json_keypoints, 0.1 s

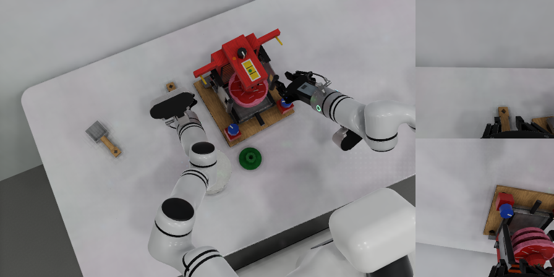R 437 -95 166, 68 17 -71, -25 97 0, 26. L 554 139 46, 69 -9 -71, -6 -100 7, 29. Camera 124 261 1420, 21 -10 -97, -44 -90 0
{"right": {"points": [354.5, -116.3, 250.5, 442.3, -117.7, 165.6, 430.9, -73.2, 165.5]}, "left": {"points": [470.9, 150.1, 131.9, 552.7, 114.8, 47.9, 555.6, 164.0, 44.6]}}

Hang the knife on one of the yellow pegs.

{"right": {"points": [354.5, -116.1, 250.7, 442.4, -118.0, 165.8, 430.7, -72.5, 165.6]}, "left": {"points": [471.7, 148.6, 120.4, 553.1, 112.6, 36.1, 556.1, 162.6, 32.6]}}
